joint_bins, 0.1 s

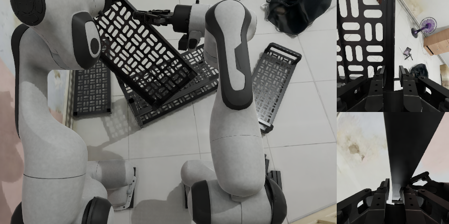R joints -7 -29 9 -121 89 104 79, 446 46 697, 21 97 -11, -79 23 57, 17. L joints 4 -36 -9 -110 -19 127 -87, 480 109 741, 76 -24 -60, 33 -65 68, 24. Camera -50 -39 1190, 35 0 -94, 1 -100 1

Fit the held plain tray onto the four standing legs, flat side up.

128 128 128 128 128 128 128 0 128 128 128 127 128 128 128 89
